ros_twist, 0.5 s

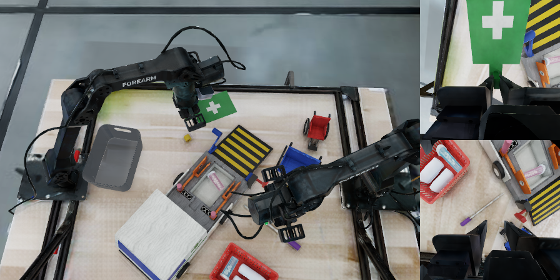R -90 -163 135, 11 10 -99, 96 26 13, 32. L 183 88 141, 2 0 -100, -91 -41 -2, 9. Camera -309 -5 1013, 42 2 -91, 3 -100 -1

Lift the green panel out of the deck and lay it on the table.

right_twist: {linear: {x: -0.190, y: 0.148, z: -0.053}, angular: {x: -0.04, y: -0.12, z: 0.94}}
right_gripper: {position: 0.032}
left_twist: {linear: {x: 0.132, y: 0.066, z: -0.164}, angular: {x: -0.02, y: 0.04, z: -0.81}}
left_gripper: {position: 0.000}
